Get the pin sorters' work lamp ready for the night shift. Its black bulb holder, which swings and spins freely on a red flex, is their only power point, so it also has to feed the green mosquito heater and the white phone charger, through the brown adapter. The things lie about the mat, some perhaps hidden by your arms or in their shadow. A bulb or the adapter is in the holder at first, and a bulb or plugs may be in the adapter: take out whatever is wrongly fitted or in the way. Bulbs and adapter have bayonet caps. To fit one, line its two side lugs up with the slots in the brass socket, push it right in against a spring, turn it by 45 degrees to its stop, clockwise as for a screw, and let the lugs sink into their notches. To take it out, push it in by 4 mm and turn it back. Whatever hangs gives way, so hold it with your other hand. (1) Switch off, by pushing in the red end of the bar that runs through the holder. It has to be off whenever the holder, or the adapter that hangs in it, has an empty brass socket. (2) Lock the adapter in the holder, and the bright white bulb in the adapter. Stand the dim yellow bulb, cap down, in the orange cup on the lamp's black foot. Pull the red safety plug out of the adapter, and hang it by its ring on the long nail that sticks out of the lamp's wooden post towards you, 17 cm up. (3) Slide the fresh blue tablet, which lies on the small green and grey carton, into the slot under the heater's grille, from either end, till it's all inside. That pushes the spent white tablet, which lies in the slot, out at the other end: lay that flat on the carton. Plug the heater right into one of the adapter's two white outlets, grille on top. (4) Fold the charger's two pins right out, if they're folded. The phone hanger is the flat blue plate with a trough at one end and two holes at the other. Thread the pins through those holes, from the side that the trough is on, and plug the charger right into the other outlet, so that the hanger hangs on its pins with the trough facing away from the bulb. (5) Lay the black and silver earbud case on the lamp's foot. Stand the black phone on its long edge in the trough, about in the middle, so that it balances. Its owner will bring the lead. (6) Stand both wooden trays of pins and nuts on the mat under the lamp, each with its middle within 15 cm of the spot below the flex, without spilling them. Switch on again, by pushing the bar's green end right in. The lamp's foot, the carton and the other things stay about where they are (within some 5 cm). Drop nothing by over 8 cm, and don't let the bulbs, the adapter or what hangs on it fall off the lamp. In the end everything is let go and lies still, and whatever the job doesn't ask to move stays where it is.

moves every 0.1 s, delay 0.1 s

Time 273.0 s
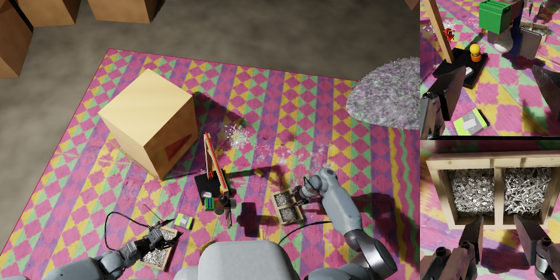C561 R593849346474596495527502404034e622746265 L459793308573542555560500420068e368684237

R504503501
R501502500
Re496504499
Re496504499
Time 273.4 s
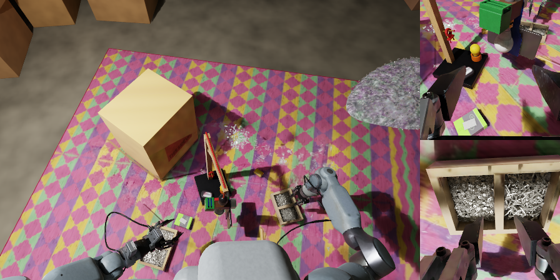C561 R594850347475597494526500403034e621747266 L459793308573542555560500420068e368684237

hold
R501501498
R501501498
hold
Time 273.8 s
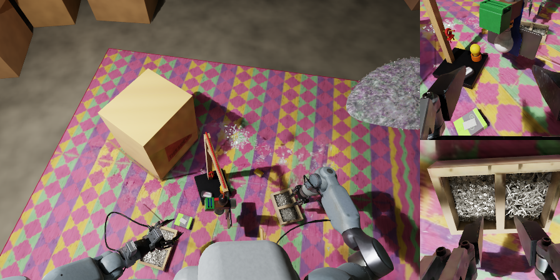C561 R594850347475597494526500403034e620748266 L458793308573542555560500420068e368684237

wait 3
R498510499
R496520498
R496516497
R497514497
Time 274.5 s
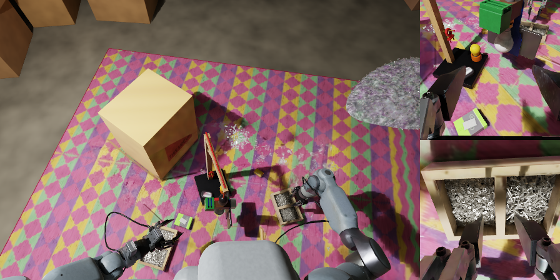C561 R593854346475597494526500403034e619749266 L458793308573542555560500420068e368684237

R497514499
R495515498
R497509500
R499507500e493506500
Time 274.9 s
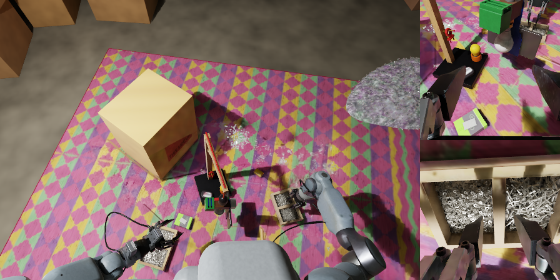C561 R592860345475597493525500403034e616751267 L458793308573542555560500420068e368684237

R498506502e493506500
R496507500
R499507499
R499507499
